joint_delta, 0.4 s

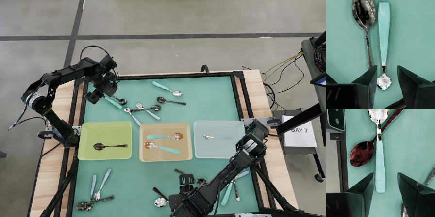R joints 39 132 115 -66 6 36, -288 -85 74, 1 14 -99, 100 5 2, 31. L joints 54 99 66 -60 0 90, 236 295 77, -3 3 -100, -81 58 4, 26. Camera -254 4 988, 40 -2 -92, -5 -100 0

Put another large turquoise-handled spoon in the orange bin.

R496531534470476489501 L502507485524496499501
